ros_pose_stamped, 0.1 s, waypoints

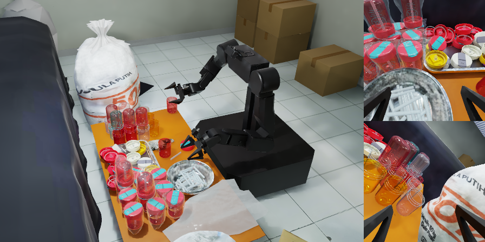R 358 -300 192, 100 5 -5, 7 -73 67, 89. L 440 235 161, 92 1 -39, 0 -100 -2, 99. Camera 920 1478 1268, -28 -77 -56, -94 35 0
right_pose: {position: {x: 0.3584, y: -0.2997, z: 0.1919}, orientation: {x: 0.669, y: 0.279, z: 0.648, w: 0.235}}
right_gripper: {position: 0.0890}
left_pose: {position: {x: 0.4404, y: 0.2350, z: 0.1608}, orientation: {x: -0.832, y: 0.007, z: -0.554, w: 0.009}}
left_gripper: {position: 0.0992}

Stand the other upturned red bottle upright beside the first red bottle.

right_pose: {position: {x: 0.3837, y: -0.2582, z: 0.1969}, orientation: {x: 0.685, y: 0.216, z: 0.676, w: 0.165}}
right_gripper: {position: 0.0902}
left_gripper: {position: 0.0991}
